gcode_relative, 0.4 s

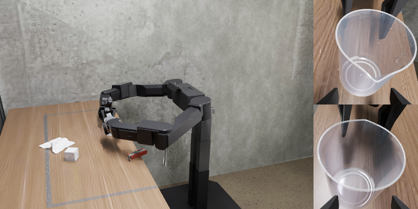R 604 -58 65, 10 87 -48, 98 -1 18, 50. L 604 39 64, -8 -86 -50, -98 -2 19, 49. Base. Camera 900 1710 819, -31 -89 -34, -95 33 0

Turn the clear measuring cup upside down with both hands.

T1 G91 G1 X-0.3 Y7.9 Z-1.0 A-0.4 B-0.2 C-0.4 S50.0
T2 G91 G1 X2.3 Y-6.7 Z-0.5 A0.2 B0.0 C0.7 S50.1
